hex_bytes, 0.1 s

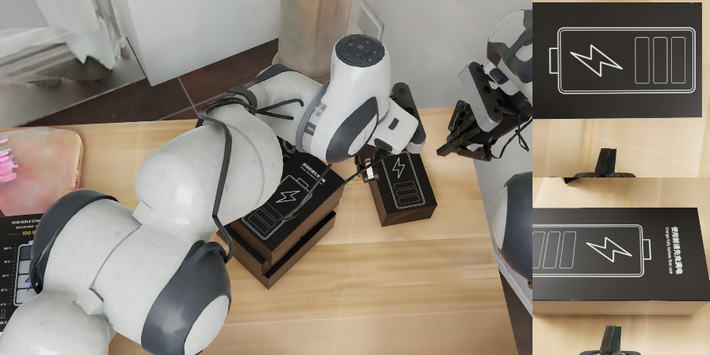R 337 1080 632, -54 84 -9, -19 -2 98, 0. L 178 1069 583, 14 99 -1, 18 -4 -98, 0. Camera 1166, 0 88 47, 100 0 0

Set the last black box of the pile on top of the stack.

8057FF8057FB7FB7FFFFD800800800800800800FEC
